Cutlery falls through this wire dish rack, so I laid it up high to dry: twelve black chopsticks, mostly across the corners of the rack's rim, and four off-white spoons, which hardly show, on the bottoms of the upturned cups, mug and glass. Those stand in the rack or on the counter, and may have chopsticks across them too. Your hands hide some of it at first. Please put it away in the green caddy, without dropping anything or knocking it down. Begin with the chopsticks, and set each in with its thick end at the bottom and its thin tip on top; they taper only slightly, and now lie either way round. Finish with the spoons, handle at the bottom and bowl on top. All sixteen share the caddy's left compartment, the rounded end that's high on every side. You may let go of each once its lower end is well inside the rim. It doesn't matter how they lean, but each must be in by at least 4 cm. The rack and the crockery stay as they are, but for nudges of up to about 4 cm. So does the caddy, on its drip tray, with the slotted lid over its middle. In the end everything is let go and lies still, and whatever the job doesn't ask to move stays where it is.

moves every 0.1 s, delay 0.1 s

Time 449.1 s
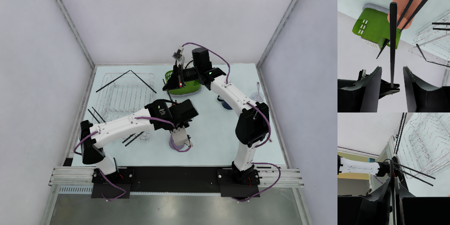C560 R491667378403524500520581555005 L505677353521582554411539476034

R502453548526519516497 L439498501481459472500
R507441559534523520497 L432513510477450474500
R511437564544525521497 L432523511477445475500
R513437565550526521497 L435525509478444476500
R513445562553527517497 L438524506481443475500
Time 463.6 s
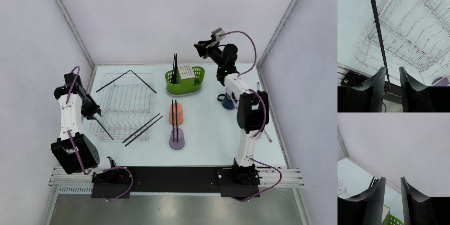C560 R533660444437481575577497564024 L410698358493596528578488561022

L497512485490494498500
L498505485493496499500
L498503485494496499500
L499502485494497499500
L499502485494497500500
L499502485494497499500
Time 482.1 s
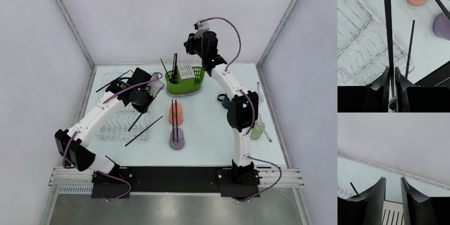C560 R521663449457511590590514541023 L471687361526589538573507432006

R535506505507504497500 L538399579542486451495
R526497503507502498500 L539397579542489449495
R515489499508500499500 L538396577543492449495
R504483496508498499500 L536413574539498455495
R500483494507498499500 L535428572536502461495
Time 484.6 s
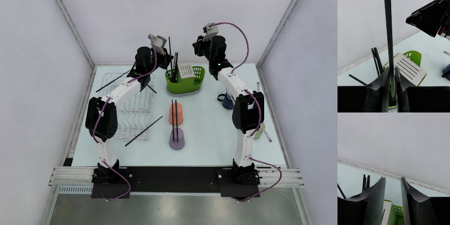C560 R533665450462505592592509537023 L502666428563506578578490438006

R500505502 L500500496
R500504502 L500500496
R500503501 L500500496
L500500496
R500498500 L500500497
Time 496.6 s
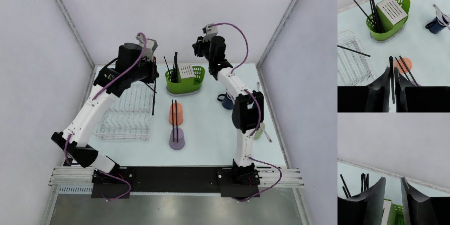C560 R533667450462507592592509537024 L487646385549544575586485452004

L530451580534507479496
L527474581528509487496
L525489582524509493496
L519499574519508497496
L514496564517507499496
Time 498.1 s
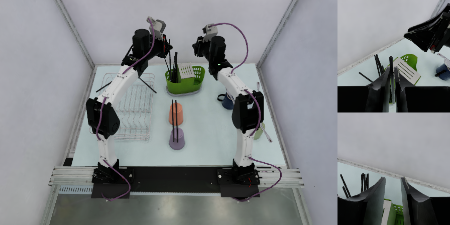C560 R533667450462507592592509537024 L501652430562514577578487439004

L499483506507500498496
L499488504505500498496
L500492501503500499496
L500496500
hold
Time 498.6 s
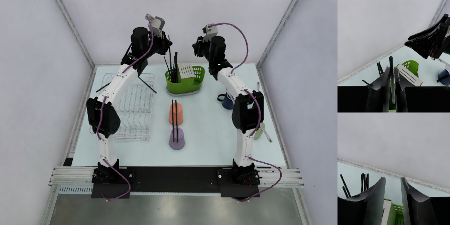C560 R533667450462507592592509537024 L500647432563508577578490438004

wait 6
L501513501497500501496
L502524503495500502496
L504535506493500503496
L506544510491500504496
L507555513490500504496
L507559513489500505496
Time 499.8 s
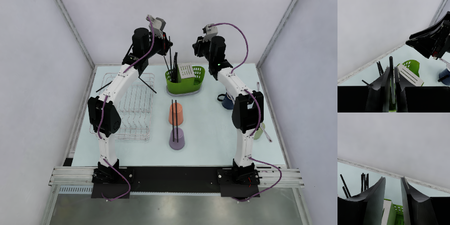C560 R533667450462507592592509537024 L501651433563510577578489438004

L506555511490500504496
L505547509491500504496
L503537505493500503496
L502530503494500503496
L501522501496500502520
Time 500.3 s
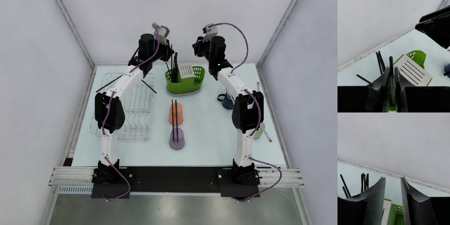C560 R533667450462507592592509537024 L503666438562520576578487439004

L501517499496500502520
L501515499497500501517
L501515499497500501500
L501515499497500501500
L501515499497500501500
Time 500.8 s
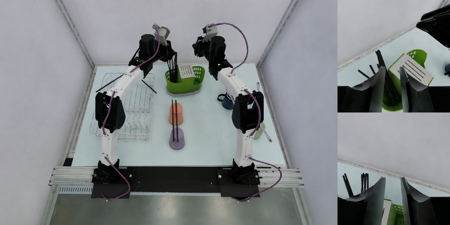C560 R533667450462507592592509537024 L503667438562520576578487439022

L501514499497500501500
L499509498497499501500
L498505497497499500500
L486503488491494499500
L475504479485490498500
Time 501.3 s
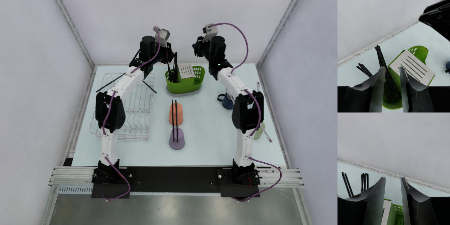C560 R533667450462507592592509537024 L503672437562523575578486440022

L458507475475479495500
L444499474469469493500
L434495478467459491500
L430500480465453491500
L430508482467449492500
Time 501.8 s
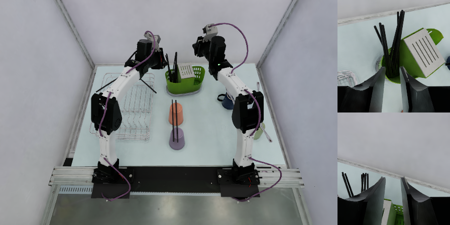C560 R533667450462507592592509537024 L489682432543548577590468470022

L430515481468446494500
L433525482471447497500
L435535484472447500500
L443542487476454503500
L450542489479461504500
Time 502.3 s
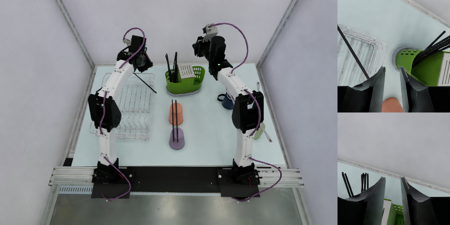C560 R533667450462507592592509537024 L467688429503572570586462535022

L463536490484472505500
L474527492489481505500
L483515493493488505500
L489507494496492504500
L491499495498494503500
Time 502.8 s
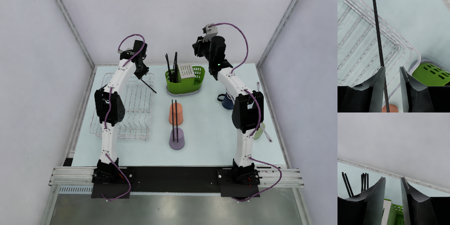C560 R533667450462507592592509537024 L458703428484583553574474562022

L492495496499495503500
L492494496500496503500
L493494496500496503500
L493494496500497503500
L493494496500497503500
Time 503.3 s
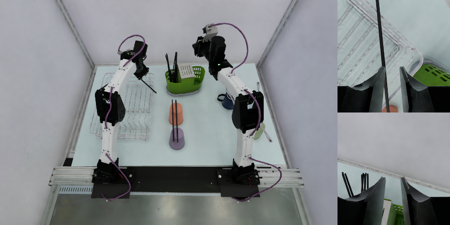C560 R533667450462507592592509537024 L458704428483583553573475563022

L494494496499497503500
L495494497500498502500
L497494498
hold
hold
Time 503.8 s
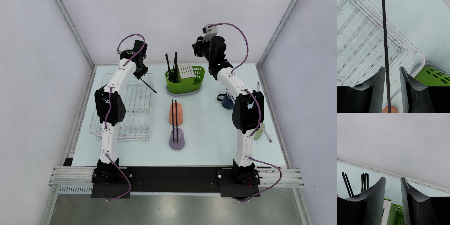C560 R533667450462507592592509537024 L456703427479583552572477565022

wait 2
L500508498497500500500
L499517497495500501500
L499526498493500502500
L499535499492500502500
L500539500492500502500
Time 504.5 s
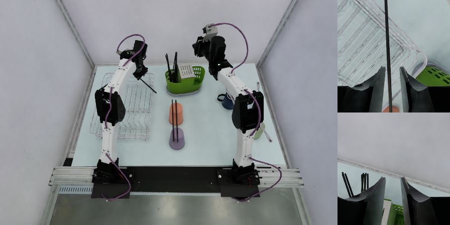C560 R533667450462507592592509537024 L456703427479583551572478566022

L500537500492500502500
L500527500494500501500
L500519501496500501500
L500513501
L500510501
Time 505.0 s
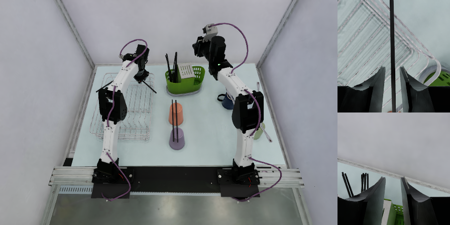C560 R533667450462507592592509537024 L456712426477586545572484567022

L500509501498500500477
L500509501499500500477
L500509501499500500486
L500508501499500500494
L500508501499500500494
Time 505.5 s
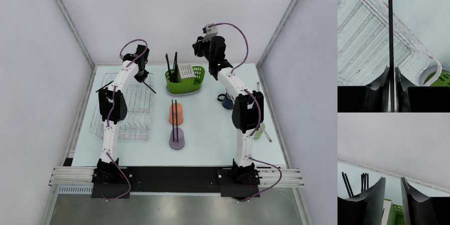C560 R533667450462507592592509537024 L456713427477586545572485567006

L500508501499500500494
L500505501
L500502501
L502486504504501498494
L505470507509502496494
L516442514519506491494
L527415521529511487494
L545386528540521483494
L559361533550529480494
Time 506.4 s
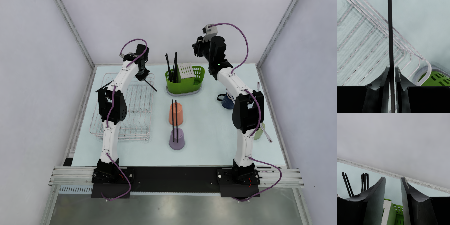C560 R533667450462507592592509537024 L458709430482583553573476564006

L566355533557537482495
L570361528560541485495
L567379519560541490495
L562389513561539493495
L556396501561536495495
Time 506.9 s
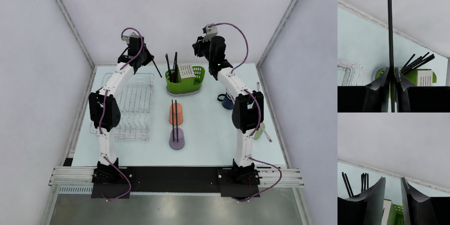C560 R533667450462507592592509537024 L475680443519546587579440514006

L552393491564533495495
L548393476565532496495
L545393465567530496495
L541404454566529498495
L537417446564527500495
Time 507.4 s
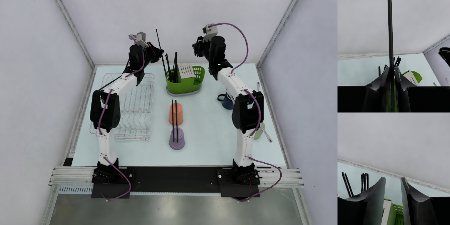C560 R533667450462507592592509537024 L488672446547504588573443464006

L532442447555524502495
L528467452547521504495
L524491465533516505495
L521506475522512505495
L516502481515508504495
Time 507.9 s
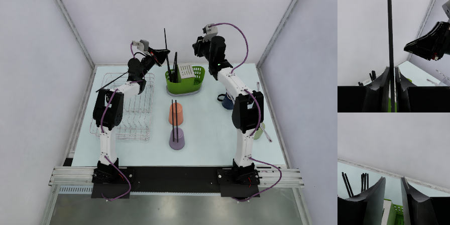C560 R533667450462507592592509537024 L497663436566464566560472425006

L513491483512506503495
L511482483511505502495
L510478484510504501495
L510479485509504501495
L510481486508504501495
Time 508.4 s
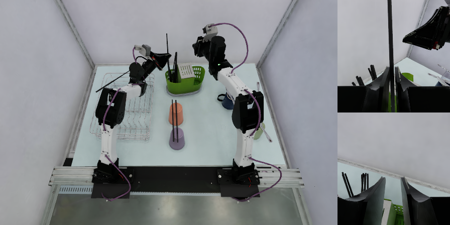C560 R533667450462507592592509537024 L498669435570463561557477421006

L510481486508504501495
L510481486508504501495
L509482487507504501495
L505484490506502500495
L501485494504501500495
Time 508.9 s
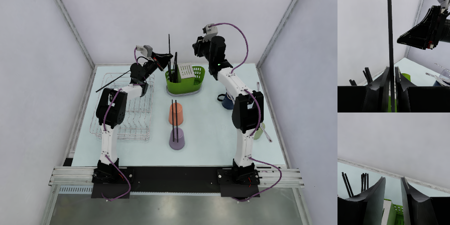C560 R533667450462507592592509537024 L501668433572461558555481419006

L498486496503500499495
L497488498
L497488498
L497489498
L497492499
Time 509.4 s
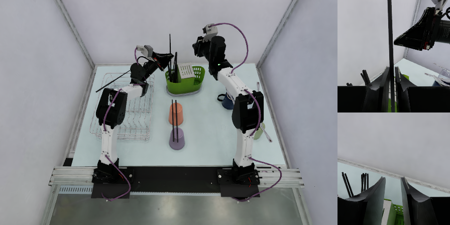C560 R533667450462507592592509537024 L501667432573460556554483418006

L498496500
L499501501
L500504502
L500504502
L500503502
L500504502
L500503502
L500503502
L500503502
L500503501
L502512502497500501495
L504521502495500502495
L505532505493500502495
L505543508491500503494
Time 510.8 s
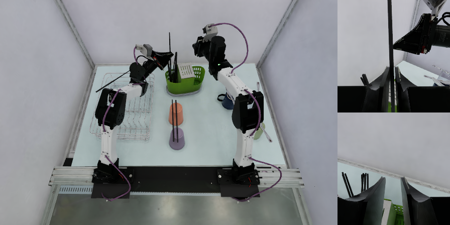C560 R533667450462507592592509537024 L501664431572459555554484417006

L506556512489500504495
L507568514487500504494
L507571514486500505495
L506566511487500504495
L505552507490500503495
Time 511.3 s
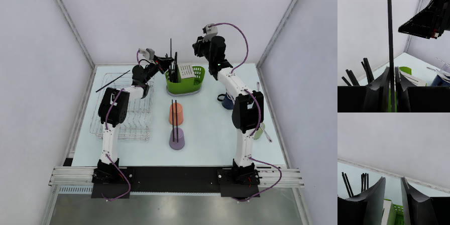C560 R533667450462507592592509537024 L502677434573466559555479419006

L504542505492500503495
L503533504494500502518
L503528503495500502518
L502526502495500502516
L502525502495500502500
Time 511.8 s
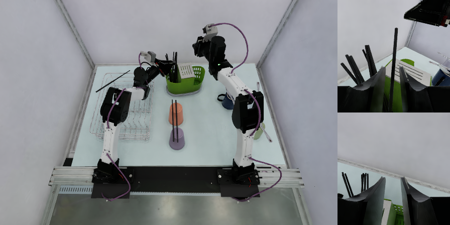C560 R533667450462507592592509537024 L503683435574469560555476420022

L502525502495500502500
L502525502495500502500
L502523502496500502500
L500521500495500502500
L498515497494500503500
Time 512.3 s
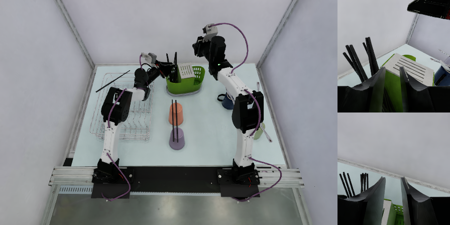C560 R533667450462507592592509537024 L503688436574472561555474421022

L489511489489499506500
L480509482485499510500
L475491476483500515500
L474478474481502519500
L465474481483501523500
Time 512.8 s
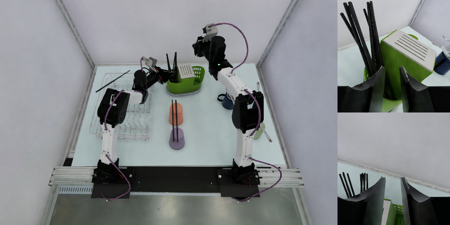C560 R533667450462507592592509537024 L500697430576492565559465427022

L458477484484501526500
L445488493485499529500
L436496498486498532500
L423503500487499536500
L415506499488500540500
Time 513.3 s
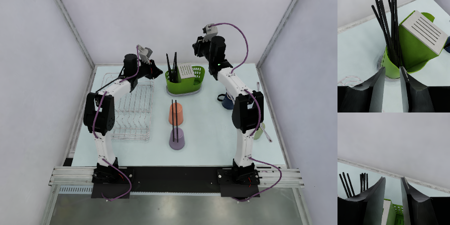C560 R533667450462507592592509537024 L483694429570529565572471436022

L407503500492503543500
L402510500493505546500
L402521496491507546500
L402525491489508545500
L413519488490509538500
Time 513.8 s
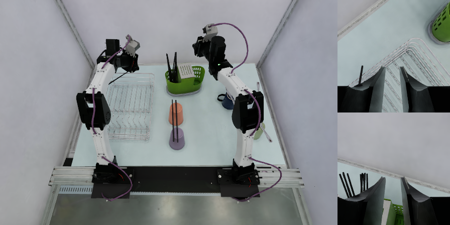C560 R533667450462507592592509537024 L449693435546562563578505438022

L423511488492509532500
L444511490493508523500
L462514493493507515500
L480514495494505509500
L490510496496504504500
